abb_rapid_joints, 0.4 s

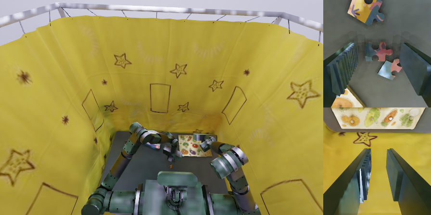R joints 68 120 -75 -118 0 4 32, 485 -260 229, 64 0 -77, 0 100 -1, 18. L joints -48 120 57 -90 4 -40 -22, 361 -34 34, 1 0 -100, 41 91 0, 50. Camera -117 74 1147, 70 0 -71, 2 -100 3
T_ROB_R: MoveAbsJ [67.6,119.7,-75.4,-118.1,0.0,4.4,32.2], vmax, fine, tool0;
T_ROB_R: g_MoveTo 18.1;
T_ROB_L: MoveAbsJ [-48.5,119.8,57.5,-90.2,4.2,-40.3,-22.1], vmax, fine, tool0;
T_ROB_L: g_MoveTo 49.7;

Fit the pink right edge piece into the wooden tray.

T_ROB_R: g_MoveTo 17.3;
T_ROB_L: MoveAbsJ [-47.3,119.3,57.3,-89.7,5.6,-40.5,-22.6], vmax, fine, tool0;
T_ROB_L: g_MoveTo 50.1;
